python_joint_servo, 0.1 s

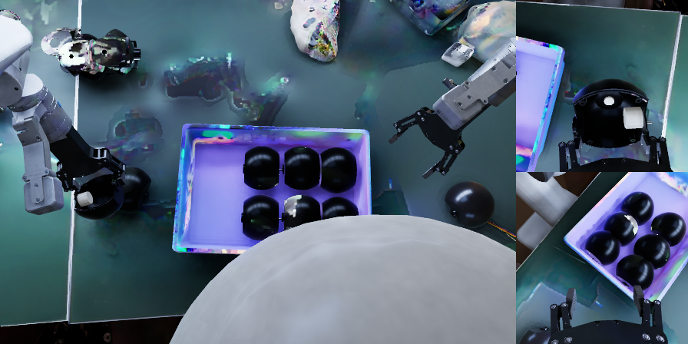R joints 106 57 -134 -84 49 -30 77, 325 -221 198, -40 54 -74, 79 61 1, 70. L joints -110 46 147 -82 -2 -64 -44, 319 306 138, -38 -21 -90, -22 97 -13, 68. Camera 110 44 899, 27 -1 -96, -5 -100 0
right.servo_j([1.853, 0.995, -2.337, -1.472, 0.849, -0.528, 1.340])
right.gripper.move(0.070)
left.servo_j([-1.924, 0.810, 2.569, -1.430, -0.039, -1.112, -0.775])
left.gripper.move(0.068)

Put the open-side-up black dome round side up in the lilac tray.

right.servo_j([1.821, 1.017, -2.336, -1.483, 0.917, -0.511, 1.309])
right.gripper.move(0.071)
left.servo_j([-1.885, 0.714, 2.591, -1.363, -0.355, -1.077, -0.932])
left.gripper.move(0.027)
